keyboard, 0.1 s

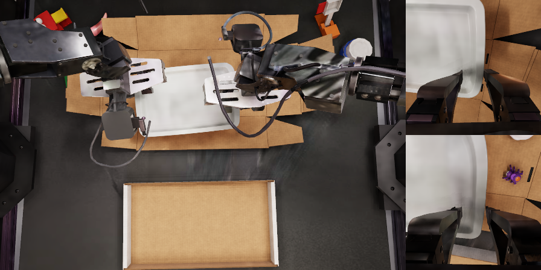R 62 624 132, -15 99 -2, 98 15 10, 28. L -126 631 165, 13 99 1, -98 13 -12, 28. Camera 717, 0 99 12, 100 0 0

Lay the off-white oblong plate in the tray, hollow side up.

R> s12 x2 L> r1 s11 x1
